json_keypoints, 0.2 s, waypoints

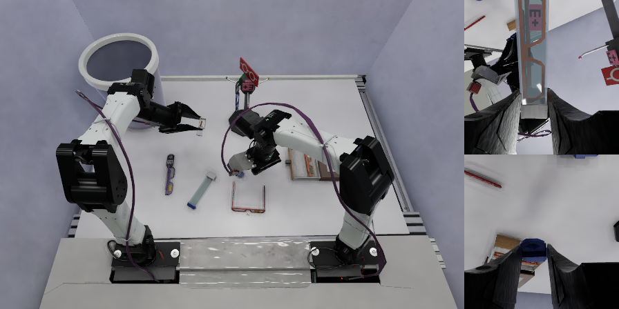R 283 -80 93, 3 5 -100, 87 50 5, 28. L 350 144 220, 12 -74 -66, 92 -16 35, 30. Camera -112 42 851, 49 0 -87, -1 -100 0
{"right": {"points": [279.1, -85.9, 212.4, 261.7, -91.8, 91.4, 303.7, -67.7, 93.9]}, "left": {"points": [335.2, 232.4, 299.6, 373.1, 139.8, 228.9, 327.0, 147.6, 211.5]}}

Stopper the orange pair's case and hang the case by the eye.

{"right": {"points": [272.6, -100.7, 235.0, 257.8, -91.8, 115.8, 275.7, -82.8, 115.9]}, "left": {"points": [335.2, 232.6, 299.5, 359.3, 142.3, 223.5, 340.8, 145.4, 216.6]}}
